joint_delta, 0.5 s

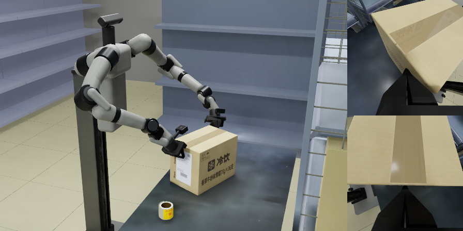R joints -24 64 -56 -115 22 19 -18, 397 -111 176, 34 57 -75, 91 -39 11, 0. L joints -23 55 -38 -91 31 12 -45, 474 185 179, 26 -70 -66, -87 -47 15, 0. Camera 923 -1650 967, -33 88 -34, 94 35 0

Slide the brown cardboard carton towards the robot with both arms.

R568571440383572471664500 L458410515606514593352500
